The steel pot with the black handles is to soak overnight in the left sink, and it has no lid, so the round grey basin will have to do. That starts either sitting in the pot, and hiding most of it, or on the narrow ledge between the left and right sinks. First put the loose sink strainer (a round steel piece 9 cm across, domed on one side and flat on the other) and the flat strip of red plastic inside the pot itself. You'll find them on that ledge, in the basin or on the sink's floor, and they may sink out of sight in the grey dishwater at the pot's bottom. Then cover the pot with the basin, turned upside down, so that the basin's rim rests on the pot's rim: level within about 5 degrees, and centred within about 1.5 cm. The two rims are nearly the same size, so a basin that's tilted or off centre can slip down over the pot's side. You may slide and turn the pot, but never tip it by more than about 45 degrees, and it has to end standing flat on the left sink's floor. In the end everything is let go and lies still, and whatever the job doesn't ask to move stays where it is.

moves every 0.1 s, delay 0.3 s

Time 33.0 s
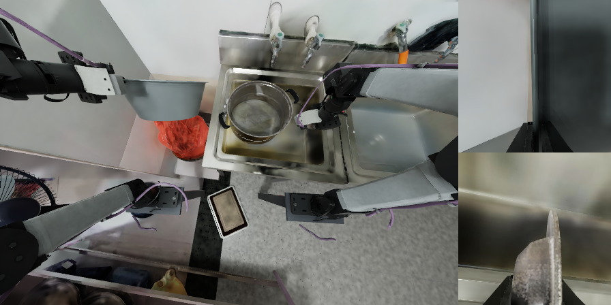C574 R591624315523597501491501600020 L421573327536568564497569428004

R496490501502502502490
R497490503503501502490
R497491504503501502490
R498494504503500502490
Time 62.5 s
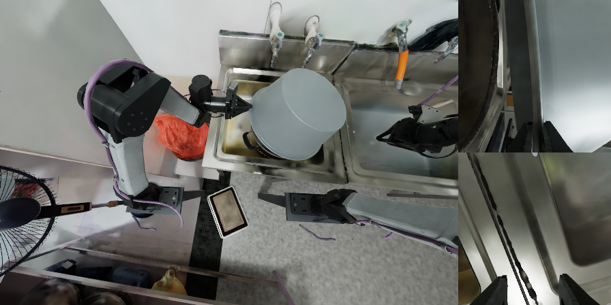C574 R630602291509597523591501458031 L520606327600504493504400508004

L502494506504496497497
L502494507504495498497
L502494507503495498497
L501495507503495498497
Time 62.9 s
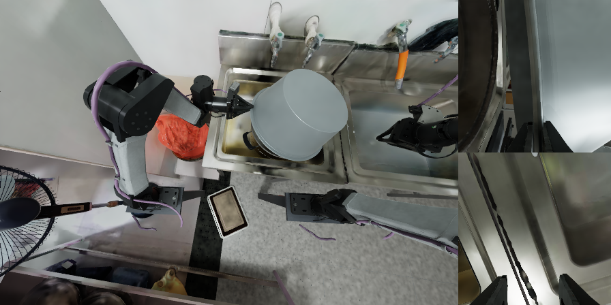C574 R630602291509597523591501458031 L521606327600503492504400508004

L501496506502496498497
L500498505501496499497
L500500504
L500501502
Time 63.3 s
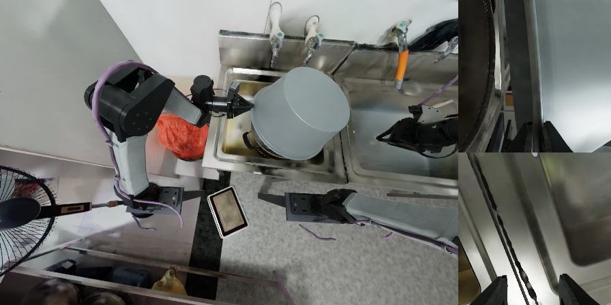C574 R630602291509597523591501458031 L521605328600502493502400506004

hold
hold
L500501499
L500502498
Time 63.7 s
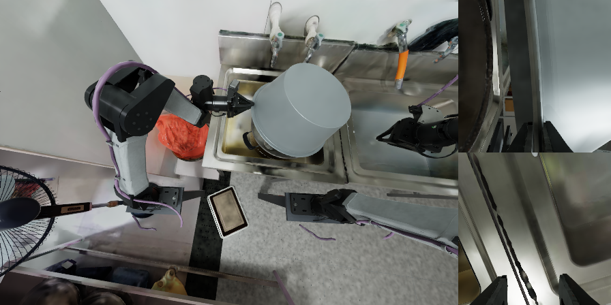C574 R630602291509597523591501458031 L521604329600501496501400505004

L500501498
L499501499
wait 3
L498503495
L496505490
L496511491
L498512493
L500514497503501502497
L499519498503501505497
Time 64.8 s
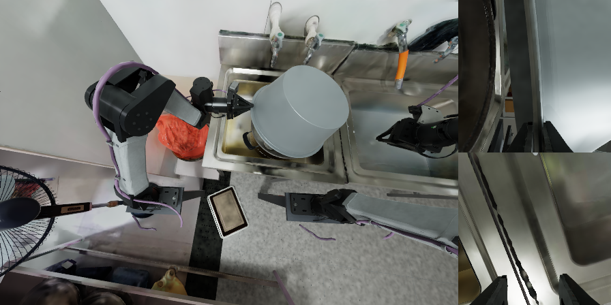C574 R630602291509597522591501458031 L521606327600502497502400507004

L499520498503501510497
L498522498502501513497
L498523498500501516497
L497525498497501519497
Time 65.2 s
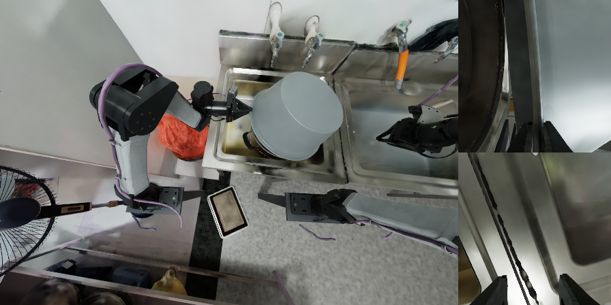C574 R630602291509597522591501458031 L520610326600504496504400506004

L497529497496500521514
L496534495494500522500
L495536493494500523500
L496530491495501521492
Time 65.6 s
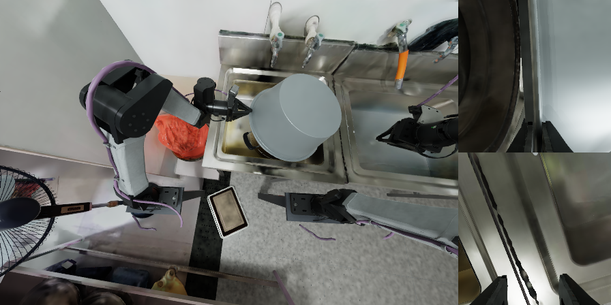C574 R630602291509597522591501458031 L520613327599513496513401499005

L497527492498502522494
L497526492499502524500
L496524492499503523500
L495522490498503521500
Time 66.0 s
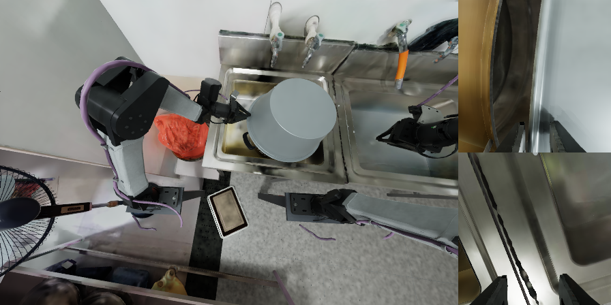C574 R630602291509597522591501458031 L520623327595533497533406503011

L493518489497503515500
L493515489496502510500
L494511489495502507511
L495508490496502505511
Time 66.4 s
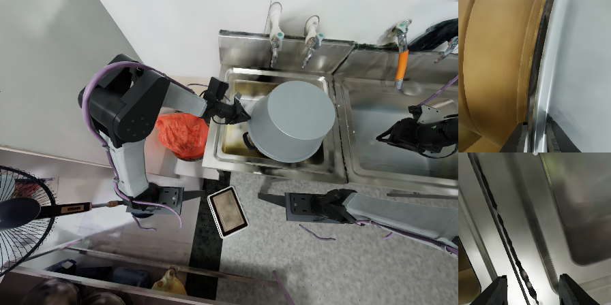C574 R630602291509597522591501458031 L521629328587549498549413500010

L491507490495503504508
L487507490495503504500
L480504489495503504506
L475501488494503504505
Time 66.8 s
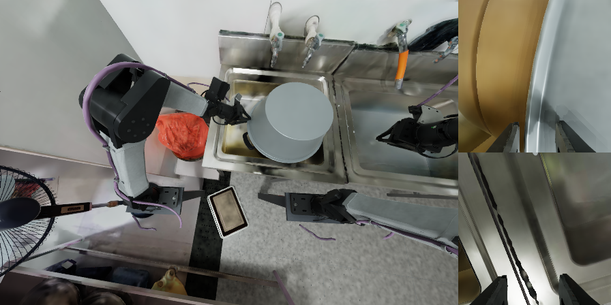C574 R630602291509597522591501458031 L520630328585552498552415500021

L470488488493502504511
L468476487493502504509
L466460485493503503523
L465450482492504503519
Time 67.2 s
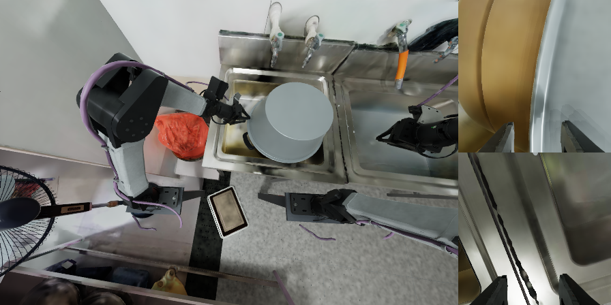C574 R630602291509597522591501458031 L518630329585553499553415498028

L462446481490504504528
L462444481489504504519
L471465480489504504510
L480487476488504504500
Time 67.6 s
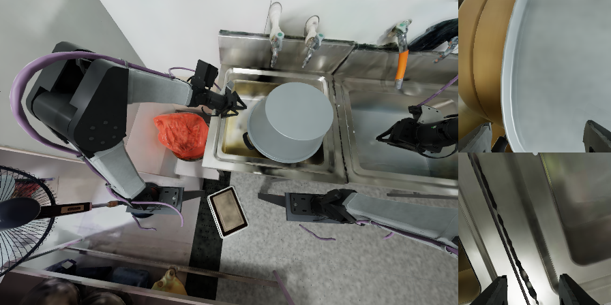C574 R630602291509597522591501458031 L510615331585552502552415496057

L488507473486504504500
L491513475486504504500
L492511479488503503500
L493509480490503502500
